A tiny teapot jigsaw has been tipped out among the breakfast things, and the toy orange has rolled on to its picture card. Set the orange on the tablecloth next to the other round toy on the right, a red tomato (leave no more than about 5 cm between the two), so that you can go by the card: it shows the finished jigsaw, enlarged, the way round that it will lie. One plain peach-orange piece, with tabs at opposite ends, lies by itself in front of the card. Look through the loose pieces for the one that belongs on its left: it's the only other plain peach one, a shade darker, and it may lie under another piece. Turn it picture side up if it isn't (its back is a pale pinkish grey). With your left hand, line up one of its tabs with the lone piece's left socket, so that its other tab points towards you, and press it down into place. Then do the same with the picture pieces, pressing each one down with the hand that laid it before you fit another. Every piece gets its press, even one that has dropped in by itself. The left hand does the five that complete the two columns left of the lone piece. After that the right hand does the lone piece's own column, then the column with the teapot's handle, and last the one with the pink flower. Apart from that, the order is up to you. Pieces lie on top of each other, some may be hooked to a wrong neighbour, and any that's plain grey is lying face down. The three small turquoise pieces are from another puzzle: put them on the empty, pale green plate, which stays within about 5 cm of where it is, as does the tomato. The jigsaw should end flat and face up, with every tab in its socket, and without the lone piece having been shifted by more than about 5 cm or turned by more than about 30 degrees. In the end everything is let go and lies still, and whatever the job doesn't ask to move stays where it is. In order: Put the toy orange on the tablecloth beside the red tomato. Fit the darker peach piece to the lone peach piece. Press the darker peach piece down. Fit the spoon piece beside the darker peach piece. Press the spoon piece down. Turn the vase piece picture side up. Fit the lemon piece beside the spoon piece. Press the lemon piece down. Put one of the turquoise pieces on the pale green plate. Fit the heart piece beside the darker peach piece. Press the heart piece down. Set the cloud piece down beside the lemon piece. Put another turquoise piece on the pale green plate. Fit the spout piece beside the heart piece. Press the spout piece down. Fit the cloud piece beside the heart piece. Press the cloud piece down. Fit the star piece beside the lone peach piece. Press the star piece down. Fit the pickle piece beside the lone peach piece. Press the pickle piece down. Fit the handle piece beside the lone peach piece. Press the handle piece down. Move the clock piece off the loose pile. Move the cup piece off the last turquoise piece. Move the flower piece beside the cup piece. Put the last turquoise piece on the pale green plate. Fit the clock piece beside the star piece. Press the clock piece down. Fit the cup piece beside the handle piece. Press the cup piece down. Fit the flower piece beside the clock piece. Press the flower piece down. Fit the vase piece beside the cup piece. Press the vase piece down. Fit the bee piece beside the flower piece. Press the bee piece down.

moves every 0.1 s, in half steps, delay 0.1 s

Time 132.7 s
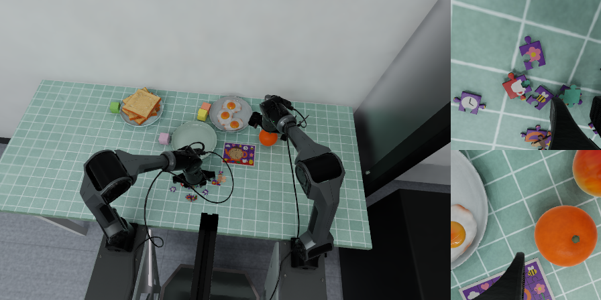C563 R546727386513597521588498452099 L476748340500600500599500515026

L494510501
L496506502
L498504502
hold
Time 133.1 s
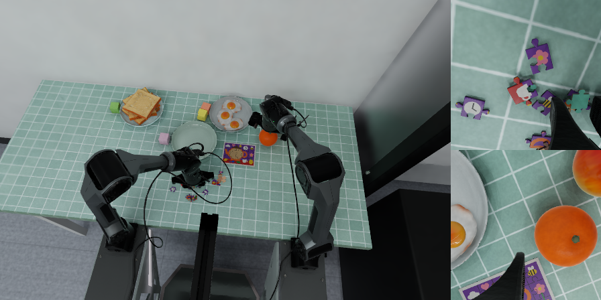C563 R546727386513597521588498452099 L475749340500600500599500515026

hold
hold
hold
hold
L500500500498500500488
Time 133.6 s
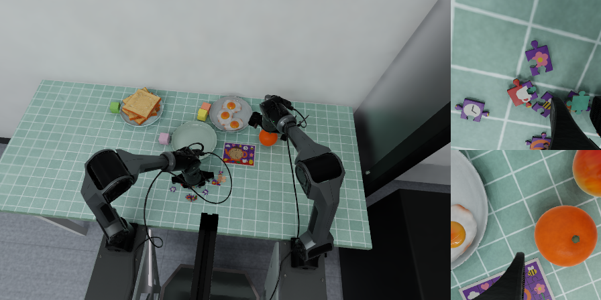C563 R546727386513597521588498452099 L475749340500600500599500514026

L500500500498498500488
L500500498498498500493
hold
hold
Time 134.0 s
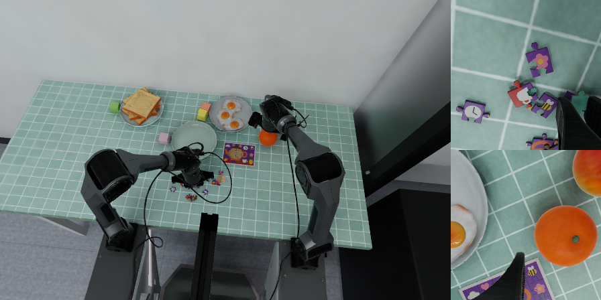C563 R546727386513597521588498452099 L475749340500600501599500514016

hold
L500496498
L502492500
L502480500
L502470500
L502460500
L504452502
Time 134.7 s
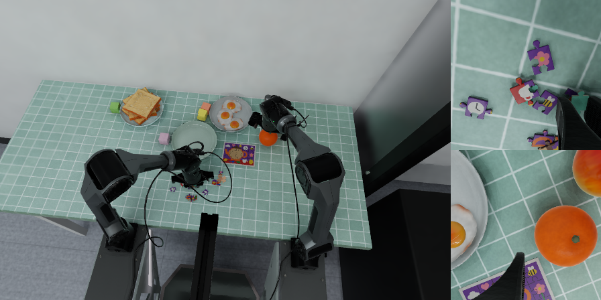C563 R546727386513597521588498452099 L475748340499600499599501514016

L504460502
L502472502
L502482502
L504486502
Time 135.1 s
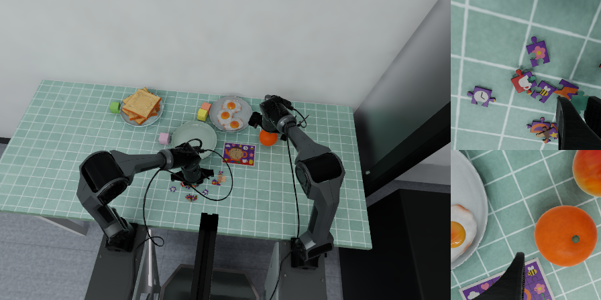C563 R546727386513597521588498452099 L475744340499600499599501514016

L504486502
L504486502
L504488502
L502494500
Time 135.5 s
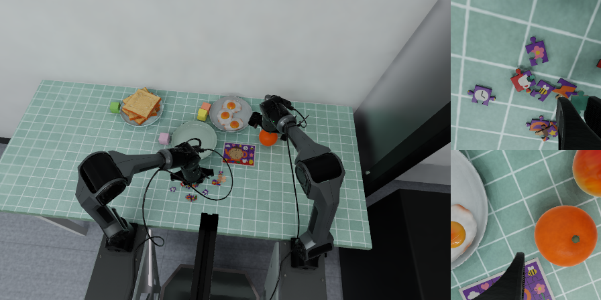C563 R546727386513597521588498452099 L475743340499600500599501514016

hold
hold
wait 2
L499476526502514500500
L499452552502528500500
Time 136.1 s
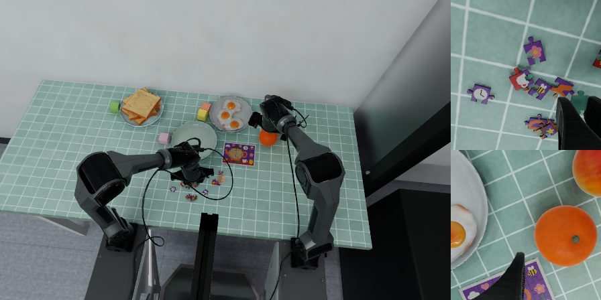C563 R546727386513597521588498452099 L475742340500600500599500514016

L497446595502552500500
L494452621502568502500
L491480636500578504500
L490504638499580506500
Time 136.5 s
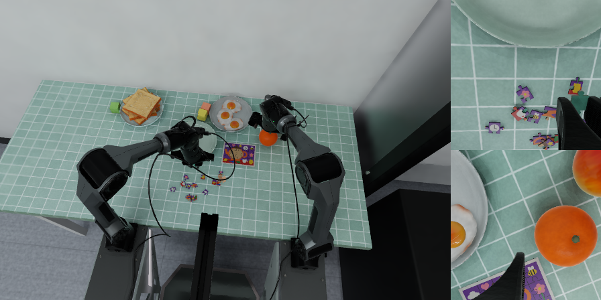C563 R546727386513597521588498452099 L476734354502600502600498493016

L489534616498570504500
L491554595498558504500
L495574553496536502500
L499586526498518502500
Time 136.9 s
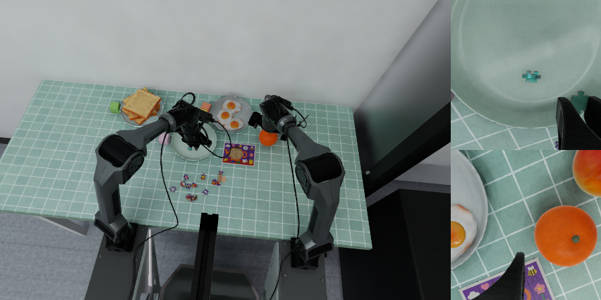C563 R546727386513597521588498452099 L474736375501600502589500455016

L501570510500508500500
L503552506
L500530502
L500520502
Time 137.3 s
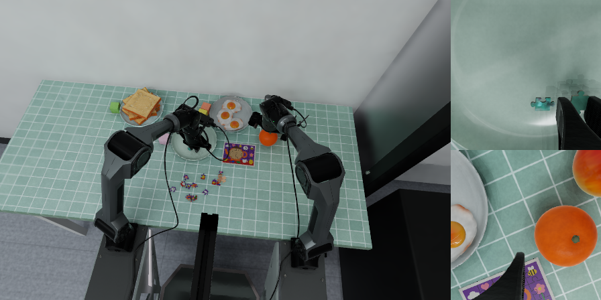C563 R546727386513597521588498452099 L474746378500600500586500449016

L500516500
L500516500
L500516500
L500516500
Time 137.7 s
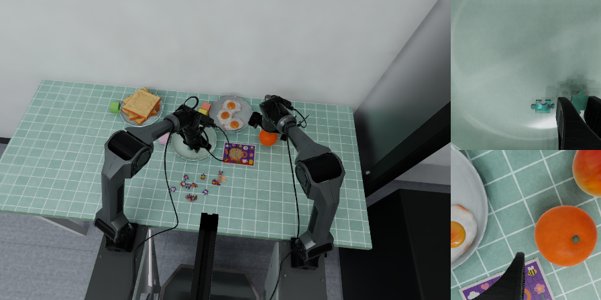C563 R546727386513597521588498452099 L474746378500600500586500448016

L498512500
L498508500
hold
hold
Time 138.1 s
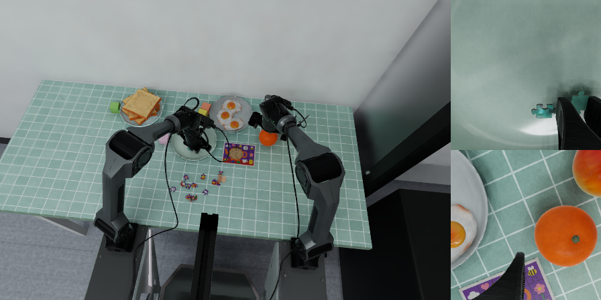C563 R546727386513597521588498452099 L474748378500600500585500448016

hold
hold
L500500500498500500508
L500500500498500500508
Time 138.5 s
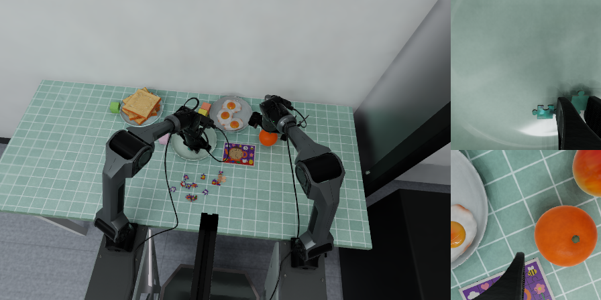C563 R546727386513597521588498452099 L474748378500600500585500448016

L500500500500500500505
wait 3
L500492500
L500488500
L500472500
L502454502
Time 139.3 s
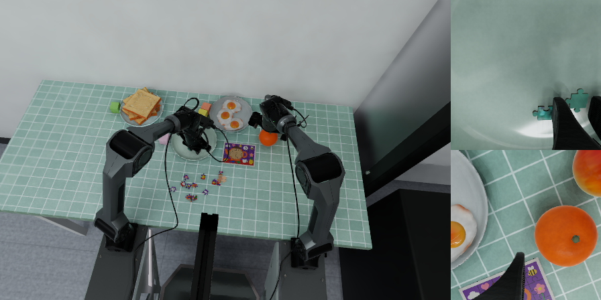C563 R546727386513597521588498452099 L474748378500600500585499448023

L502440502
L500434502
L500452500
L498470498
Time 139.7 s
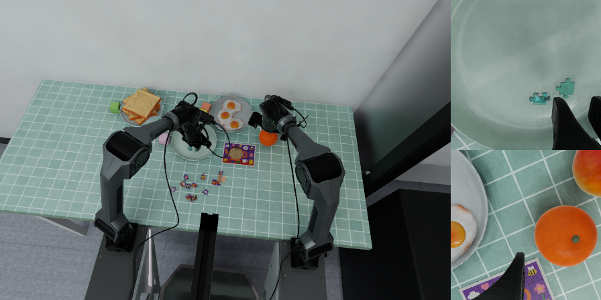C563 R546727386513597521588498452099 L475741378501600500585499448023

L498484500
L498488500
L498488500
L500488500
L500490500
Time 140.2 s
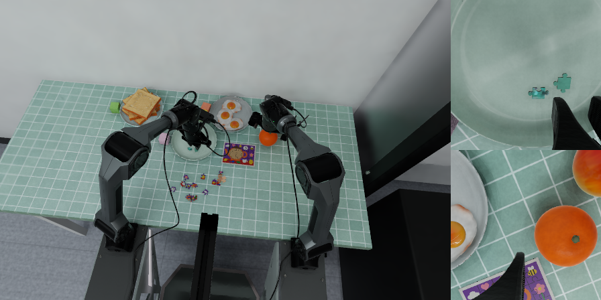C563 R546727386513597521588498452099 L474740378501600500585499448023

L500492502
L500496502
hold
hold
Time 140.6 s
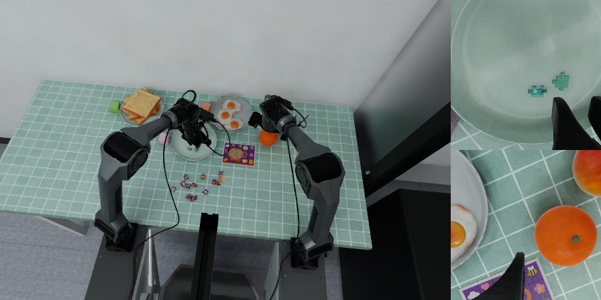C563 R546727386513597521588498452099 L475738378501600500585499448023

hold
L499500486500514500500
L499498474500530502500
L499502452500558502500
L502508436498578502500
